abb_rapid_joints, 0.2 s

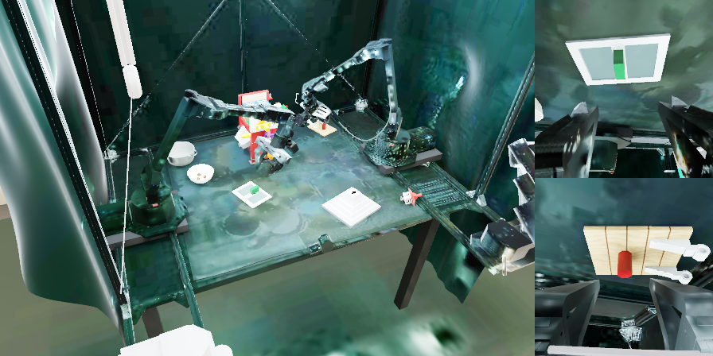R joints -48 16 25 -28 66 -49, 300 -320 59, 14 -48 -87, 96 30 -1, 44. L joints 4 33 -13 -4 99 -14, 9 80 100, -10 47 -88, -96 -28 -4, 54. Camera -1021 484 936, 73 -30 -62, -38 -93 0
T_ROB_R: MoveAbsJ [-47.6,16.1,24.7,-28.3,65.5,-48.5], vmax, fine, tool0;
T_ROB_R: g_MoveTo 44.2;
T_ROB_L: MoveAbsJ [4.4,33.0,-13.4,-4.3,98.7,-14.0], vmax, fine, tool0;
T_ROB_L: g_MoveTo 54.1;

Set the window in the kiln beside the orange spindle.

T_ROB_R: g_MoveTo 44.9;
T_ROB_L: MoveAbsJ [7.3,35.2,-13.2,-6.3,97.6,-13.2], vmax, fine, tool0;
T_ROB_L: g_MoveTo 55.2;
